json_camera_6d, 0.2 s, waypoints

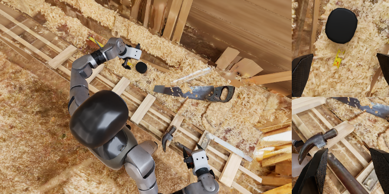R 187 212 753, -17 -60 78, 96 -27 0, 53. L -70 -188 952, 36 26 90, -27 95 -17, 81. Camera 952, 0 -28 -96
{"right": {"position": [0.187, 0.212, 0.753], "rotation": [-0.212, -0.754, -0.622, 0.963, -0.270, 0.000], "gripper": 0.053}, "left": {"position": [-0.070, -0.188, 0.952], "rotation": [0.892, 0.186, -0.412, -0.274, 0.947, -0.166], "gripper": 0.081}}

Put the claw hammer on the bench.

{"right": {"position": [0.183, 0.217, 0.778], "rotation": [-0.372, -0.795, -0.480, 0.870, -0.478, 0.118], "gripper": 0.052}, "left": {"position": [-0.096, -0.189, 0.920], "rotation": [0.869, -0.120, -0.480, -0.009, 0.966, -0.259], "gripper": 0.082}}
